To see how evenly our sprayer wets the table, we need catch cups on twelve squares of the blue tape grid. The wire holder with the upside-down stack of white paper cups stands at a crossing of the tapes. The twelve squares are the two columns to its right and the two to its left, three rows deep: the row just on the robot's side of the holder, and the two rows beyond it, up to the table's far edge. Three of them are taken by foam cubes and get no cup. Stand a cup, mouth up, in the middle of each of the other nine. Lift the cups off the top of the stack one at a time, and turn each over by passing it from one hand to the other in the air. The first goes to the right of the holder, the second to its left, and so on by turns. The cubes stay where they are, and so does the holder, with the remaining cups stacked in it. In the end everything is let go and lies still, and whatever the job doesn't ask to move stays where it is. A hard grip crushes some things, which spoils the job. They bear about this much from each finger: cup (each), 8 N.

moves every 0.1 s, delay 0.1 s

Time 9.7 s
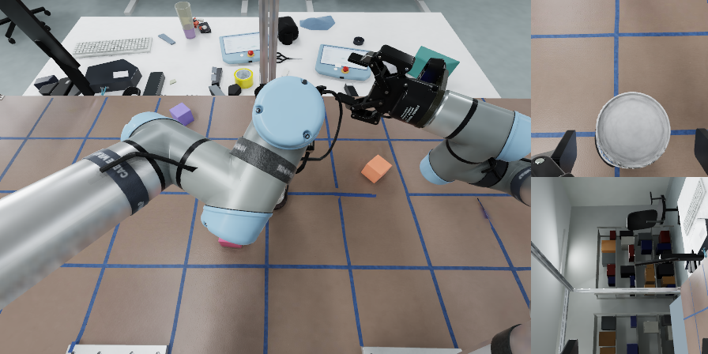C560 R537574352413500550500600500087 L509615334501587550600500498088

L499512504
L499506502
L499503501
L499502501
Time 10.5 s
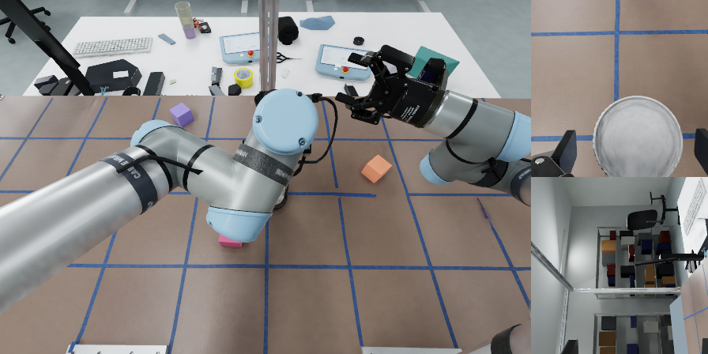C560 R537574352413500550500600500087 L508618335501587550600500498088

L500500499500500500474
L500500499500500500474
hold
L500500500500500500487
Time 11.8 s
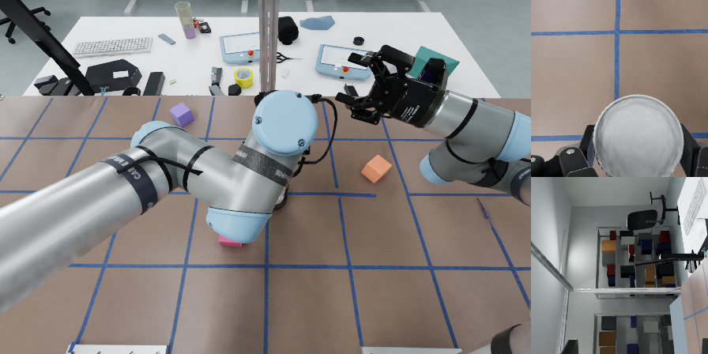C560 R537574352413500550500600500087 L508618335501587550600500498062

hold
hold
L500502500
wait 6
L500500500
L500501500
L500502500
L500503500
L500504500
L500504500
L500503500
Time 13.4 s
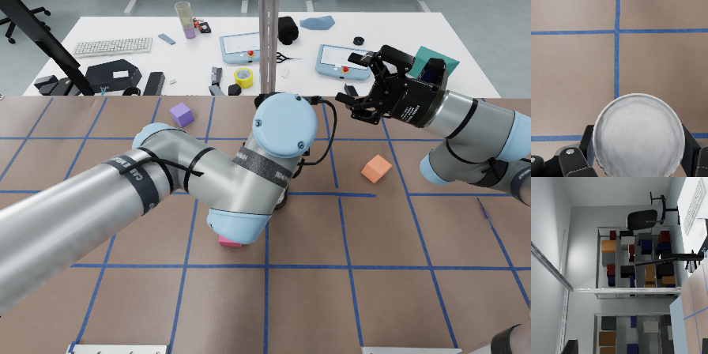C560 R537574352413500550500600500087 L508619335501587550600500498062

L500502500
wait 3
L500485500
L500449499
L498413496
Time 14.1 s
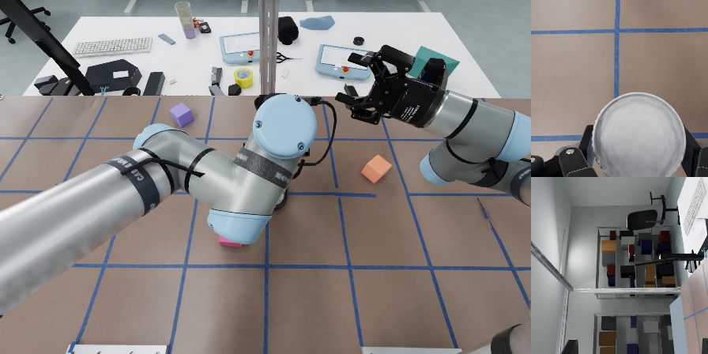C560 R537574352413500550500600500087 L508619335501587549600500498062

L497399494
L497417493
L497443494
L498466496
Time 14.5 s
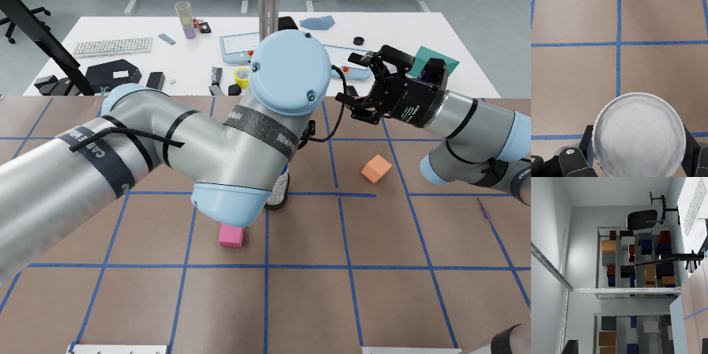C560 R537574352413500550500600500087 L508599334501587549600500498062

L499481498
L500488499
L500492499
L500494499
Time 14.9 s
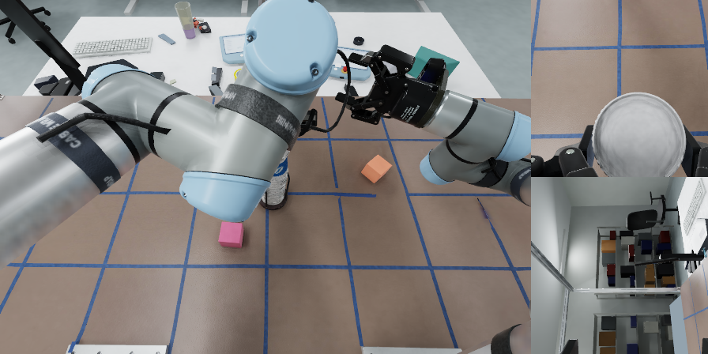C560 R537574352413500550500600500087 L507595334501587549600500498062

L500497500
L500499500
hold
hold
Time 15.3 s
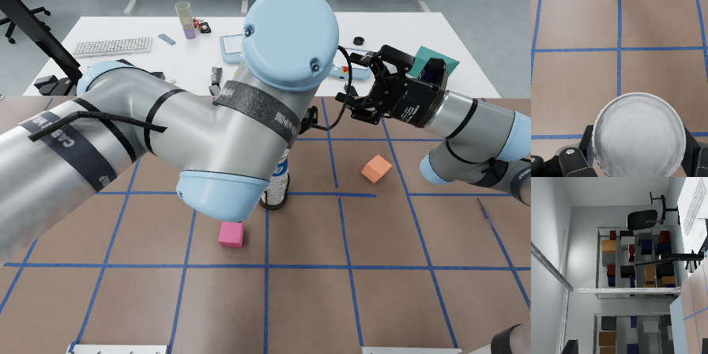C560 R537574352413500550500600500087 L507593334501587550600500498062

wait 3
L501502501500499499500
L505503506501498496500
L510503513502496491500
L516504522503493484500
L521504531505491477500
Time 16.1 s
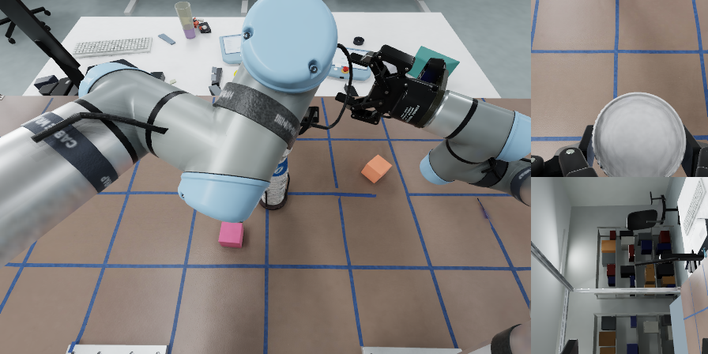C560 R537574352413500550500600500087 L509594335504586551600495500062

L525503540506489470500
L528500547506488464500
L529495552507487459500
L529490554507488455500
